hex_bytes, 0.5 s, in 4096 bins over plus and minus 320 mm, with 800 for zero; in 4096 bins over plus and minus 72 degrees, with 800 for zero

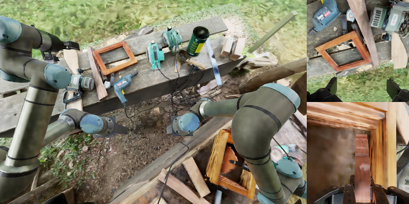R 528 884 -158, -51 83 22, -76 -56 33, 25. L -442 556 459, 0 86 50, -100 1 -1, 87. Camera 989, 0 96 28, 100 0 0

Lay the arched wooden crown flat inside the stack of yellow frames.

8017F5820800800800FFF800800800800800800005
